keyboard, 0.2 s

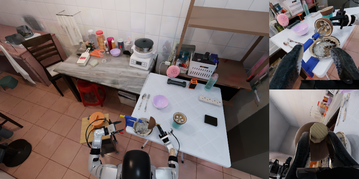R 167 922 407, -43 -21 88, 13 95 29, 25. L -106 846 375, 89 21 41, 34 33 -88, 46. Camera 1034, -1 76 65, 100 2 0

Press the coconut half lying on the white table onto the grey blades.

R> a1 s1 x25
